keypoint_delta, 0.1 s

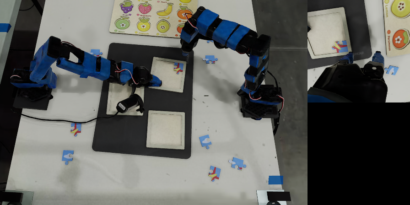R 112 626 402, -2 100 2, 28 -1 96, 47. L 30 652 300, 88 48 2, -48 88 -1, 2. Camera 681, 2 94 33, 100 -2 0

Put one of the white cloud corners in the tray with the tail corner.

R527500527498500507502500496 L493514499501497500497505500
